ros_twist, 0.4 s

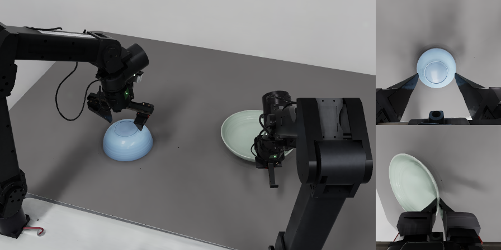R 321 -199 41, 42 14 -90, -85 -27 -44, 4. L 315 160 78, 20 -1 -98, -9 -100 -1, 84. Camera -414 -226 803, 71 21 -67, 29 -96 0

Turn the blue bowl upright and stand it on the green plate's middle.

right_twist: {linear: {x: -0.003, y: 0.002, z: -0.023}, angular: {x: -0.02, y: 0.06, z: 0.00}}
right_gripper: {position: 0.000}
left_twist: {linear: {x: 0.002, y: 0.000, z: -0.027}, angular: {x: 0.02, y: 0.01, z: 0.00}}
left_gripper: {position: 0.049}
